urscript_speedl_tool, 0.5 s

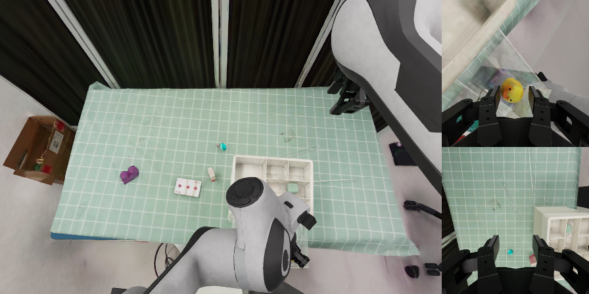R 254 434 293, -1 100 0, -8 0 -100, 46. L 191 675 -24, 45 83 -33, 52 -55 -66, 40. Camera 842, 0 93 38, 100 -1 0

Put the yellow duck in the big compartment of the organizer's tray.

speedl(in_tool([0.000, 0.000, 0.000, 0.00, 0.00, 0.00]), a=5) # right
rq_move(117) # right
speedl(in_tool([-0.001, -0.001, 0.002, 0.00, 0.00, 0.00]), a=5) # left
rq_move(255) # left
